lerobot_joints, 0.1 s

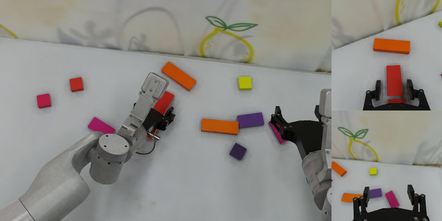R joints -7 20 0 -127 29 60 -11, 470 -218 206, 83 11 -55, 14 -99 1, 71. L joints -23 26 53 -87 -50 31 24, 515 64 29, 70 -28 -66, -37 -93 -1, 50. Camera 157 5 1023, 33 4 -94, 12 -99 0
{"right_j1.pos": -7.3, "right_j2.pos": 19.8, "right_j3.pos": -0.4, "right_j4.pos": -126.9, "right_j5.pos": 29.2, "right_j6.pos": 60.1, "right_j7.pos": -11.1, "right_grip.pos": 100, "left_j1.pos": -22.7, "left_j2.pos": 26.4, "left_j3.pos": 52.5, "left_j4.pos": -87.5, "left_j5.pos": -49.7, "left_j6.pos": 30.5, "left_j7.pos": 24.1, "left_grip.pos": 71}

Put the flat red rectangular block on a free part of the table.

{"right_j1.pos": -7.3, "right_j2.pos": 19.8, "right_j3.pos": -0.4, "right_j4.pos": -126.9, "right_j5.pos": 29.2, "right_j6.pos": 60.1, "right_j7.pos": -11.1, "right_grip.pos": 100, "left_j1.pos": -24.6, "left_j2.pos": 23.9, "left_j3.pos": 53.5, "left_j4.pos": -82.3, "left_j5.pos": -48.7, "left_j6.pos": 29.0, "left_j7.pos": 22.3, "left_grip.pos": 68}
